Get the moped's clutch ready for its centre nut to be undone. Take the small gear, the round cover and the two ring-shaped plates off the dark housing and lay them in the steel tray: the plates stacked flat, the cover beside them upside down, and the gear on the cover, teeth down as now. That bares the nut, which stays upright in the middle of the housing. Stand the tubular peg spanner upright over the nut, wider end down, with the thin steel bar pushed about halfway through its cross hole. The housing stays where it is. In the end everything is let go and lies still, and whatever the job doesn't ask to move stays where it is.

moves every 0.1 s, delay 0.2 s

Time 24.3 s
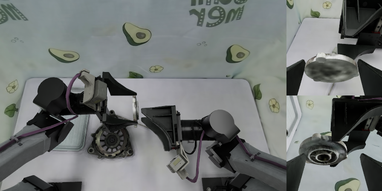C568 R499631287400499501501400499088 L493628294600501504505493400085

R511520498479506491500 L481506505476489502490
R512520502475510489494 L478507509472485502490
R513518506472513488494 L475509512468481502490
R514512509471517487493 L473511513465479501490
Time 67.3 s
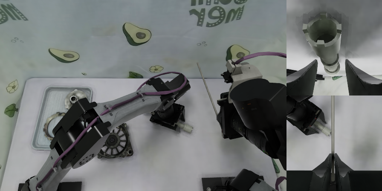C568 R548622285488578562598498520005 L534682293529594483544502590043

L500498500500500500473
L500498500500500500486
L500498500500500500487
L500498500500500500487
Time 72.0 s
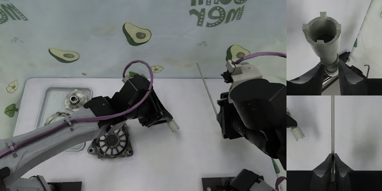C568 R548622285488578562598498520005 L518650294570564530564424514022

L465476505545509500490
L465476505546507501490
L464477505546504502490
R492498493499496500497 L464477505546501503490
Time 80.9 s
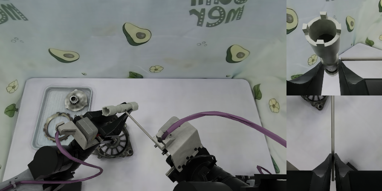C568 R517615256457577546573499569005 L489621292570473566569500427022

hold
L502500498500502500490
L504500495
L504500495
L504500495500503500490
L504500495
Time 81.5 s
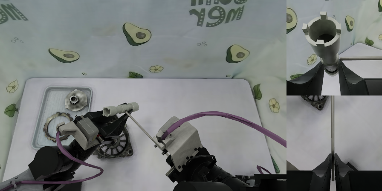C568 R517615256457577546573499569005 L490621291571473565567500426022

L504500496
L502500497
hold
hold
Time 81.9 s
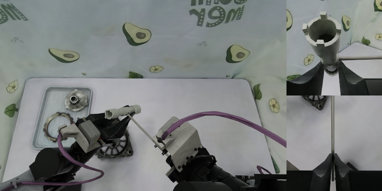C568 R517615255457578546572499569005 L491621290572473564566500425022

hold
R493500508
R486500515
R478499522
R476497526
R475495528
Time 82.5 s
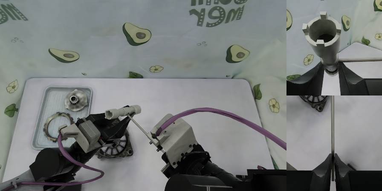C568 R513617259458578546573498568005 L491621290572473564566500425022

R475493527 L500498500
R482492519 L500498500
R484492517 L500498500
R484491517500498503497 L500498500
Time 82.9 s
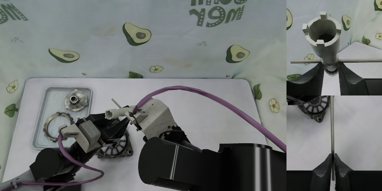C568 R506618267459579546573498568005 L491621290572473564567500425022

R483492518500499503497 L500498500
R485492515501499503497 L500498500
R487492512501499503497 L500498500
R489491511501499503497 L500498500
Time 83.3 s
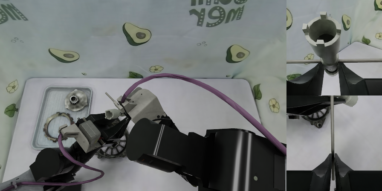C568 R503618270459579545572498569005 L491621290572473564567500425022

R489491511500500503497 L500498500
R489491511500500504497 L500498500
R489491511500500504497 L500498500
R490491511501500504497 L500498500
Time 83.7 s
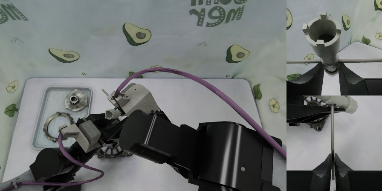C568 R500618273460580545572497569004 L491622290572473564567500425022

R491491509501500504497 L501498500
R493492507501500503497 L501498500
R494492506501500503497
R495492505501500503497
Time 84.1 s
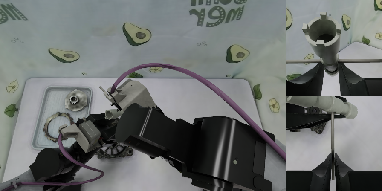C568 R499618274459579545572497570004 L491621290572473564566500425022

R495492505500501504497
R495492505500501504497
R496492504500500503497
R497494502
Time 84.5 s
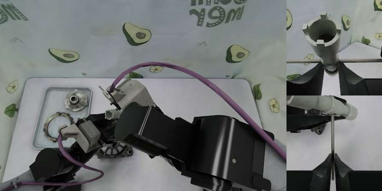C568 R498617275458579545572498569004 L491621290572473564566500425022

R498496501
R500497501
R500497500
R500498500
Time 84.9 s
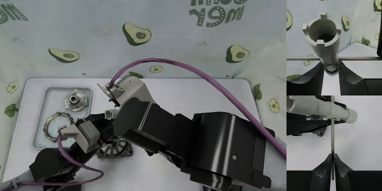C568 R497616276458579545572499570004 L491621290572473564566500425022

R500498500
R500498500
R500498500
R500498500
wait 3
R501499500501501501523
R501498500501501501523
R503491499501501500516
